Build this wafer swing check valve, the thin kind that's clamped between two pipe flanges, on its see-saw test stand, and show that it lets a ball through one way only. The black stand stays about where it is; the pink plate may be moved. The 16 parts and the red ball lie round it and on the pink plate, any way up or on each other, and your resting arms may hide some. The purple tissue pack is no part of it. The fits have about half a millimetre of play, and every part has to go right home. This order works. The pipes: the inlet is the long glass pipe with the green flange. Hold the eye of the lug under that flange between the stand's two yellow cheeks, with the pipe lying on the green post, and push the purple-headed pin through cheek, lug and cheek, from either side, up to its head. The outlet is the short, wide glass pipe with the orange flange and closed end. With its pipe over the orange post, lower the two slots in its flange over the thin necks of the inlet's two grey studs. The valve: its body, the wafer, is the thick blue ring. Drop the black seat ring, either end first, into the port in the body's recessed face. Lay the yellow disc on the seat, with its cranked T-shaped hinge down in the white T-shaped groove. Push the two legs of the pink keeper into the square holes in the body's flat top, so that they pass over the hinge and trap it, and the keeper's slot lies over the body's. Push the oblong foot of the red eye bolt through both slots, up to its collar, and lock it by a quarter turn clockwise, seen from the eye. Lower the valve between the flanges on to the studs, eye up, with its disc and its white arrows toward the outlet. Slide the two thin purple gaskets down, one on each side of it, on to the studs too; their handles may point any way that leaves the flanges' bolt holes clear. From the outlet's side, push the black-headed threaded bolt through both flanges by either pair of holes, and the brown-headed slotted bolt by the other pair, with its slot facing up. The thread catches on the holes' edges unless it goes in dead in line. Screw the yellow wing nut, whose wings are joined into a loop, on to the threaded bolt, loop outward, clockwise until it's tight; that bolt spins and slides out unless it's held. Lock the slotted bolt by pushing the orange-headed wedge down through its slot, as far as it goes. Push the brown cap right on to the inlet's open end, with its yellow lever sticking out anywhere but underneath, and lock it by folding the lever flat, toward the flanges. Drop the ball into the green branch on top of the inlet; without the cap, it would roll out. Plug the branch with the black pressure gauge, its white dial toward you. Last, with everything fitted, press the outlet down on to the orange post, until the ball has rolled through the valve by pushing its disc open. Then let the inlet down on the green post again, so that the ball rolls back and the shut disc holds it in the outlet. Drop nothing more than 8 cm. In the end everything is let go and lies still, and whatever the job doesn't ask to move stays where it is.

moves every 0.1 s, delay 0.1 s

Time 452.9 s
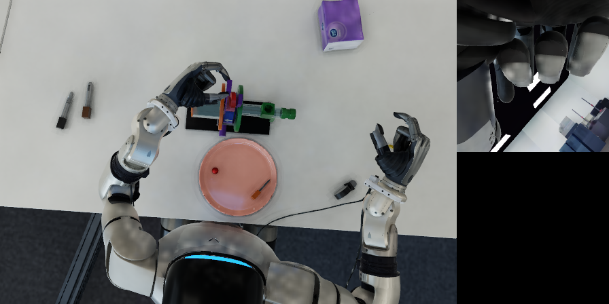C583 R572655282455519587430553452027e565667199 L498663299599509492508499600021e443679254

L499506499
L499506499
L499508500
L500508500
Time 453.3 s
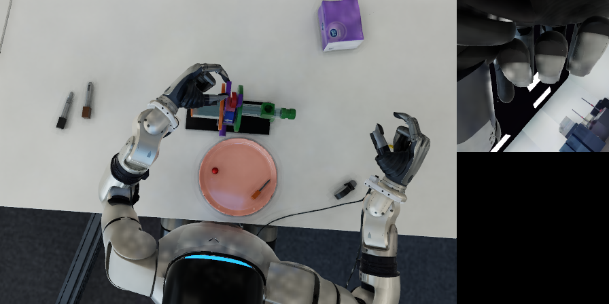C583 R572655282455519587430553452027e565667199 L498665299599508492509499600021e442680253

L500506500
L500503499
L500502499
hold
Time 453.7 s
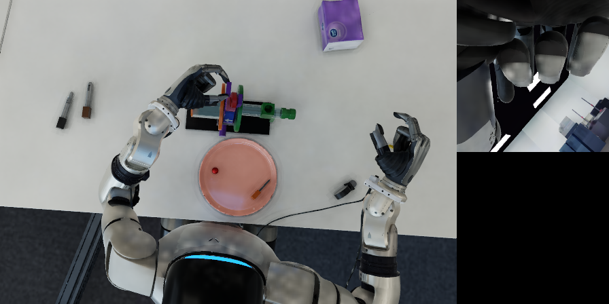C583 R572655282455519587430553452027e565667199 L498666299599509492508499600021e442681252

hold
hold
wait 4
L500507500499501500490
L499513500
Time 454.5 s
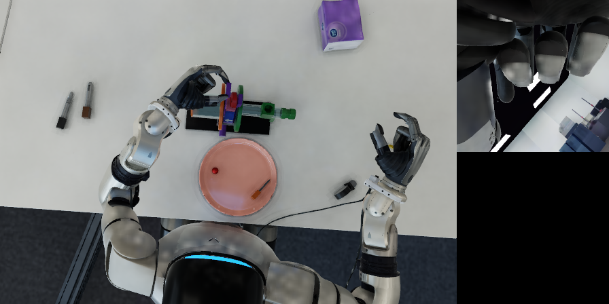C583 R572655282455519587430553452027e565667199 L498667299599509492508499600021e442681251

L499518501
L500518501
L500518501
L500516501
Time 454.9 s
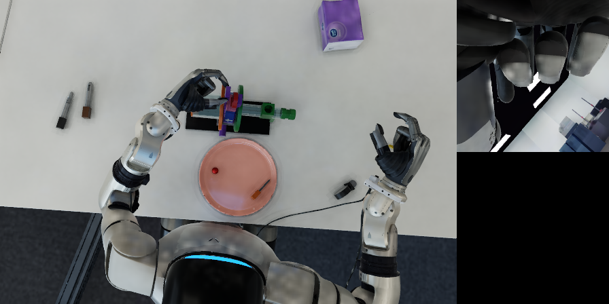C583 R572655282455519587430553452027e565667199 L498673299599508491509501600021e442683248

L500512501
L500509500
L500508500
L500508500
